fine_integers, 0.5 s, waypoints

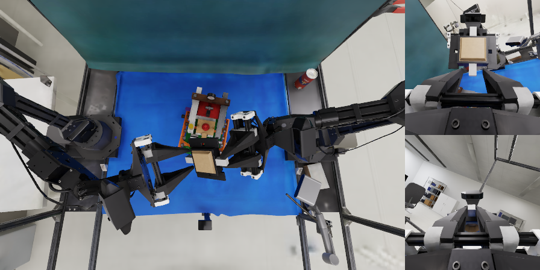R -124 -40 457, -47 72 51, 86 24 45, 14. L -124 41 416, 30 -95 -8, -86 -23 -45, 36. Camera -147 15 801, 21 -2 -98, 2 -100 2
-12408,-3956,45745,-2514,-11030,-13951,1374,-12449,4140,41581,12833,-15148,16931,3587

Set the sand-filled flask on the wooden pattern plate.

-12459,-3957,45748,-2535,-11027,-13941,2880,-12400,4180,41679,12766,-15178,16883,0
